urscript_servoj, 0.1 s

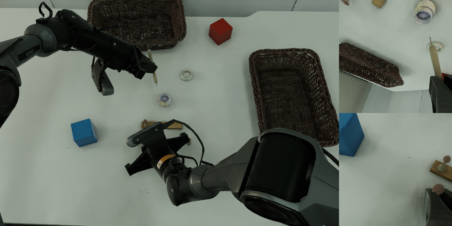R joints 67 132 -57 50 -37 -22, 276 84 32, 66 42 -63, 53 -85 -1, 8. L joints -11 124 -86 -55 52 -102, 433 77 138, 11 -69 -72, 83 46 -31, 8. Camera 0 6 751, 45 3 -90, 2 -100 -3
servoj([1.1763, 2.3025, -0.9970, 0.8708, -0.6544, -0.3810]) # right
rq_move(236) # right
servoj([-0.1841, 2.1700, -1.4990, -0.9649, 0.9119, -1.7780]) # left
rq_move(235) # left

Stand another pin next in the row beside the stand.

servoj([1.1951, 2.3555, -1.0162, 0.9053, -0.7039, -0.3650]) # right
rq_move(248) # right
rq_move(255) # left
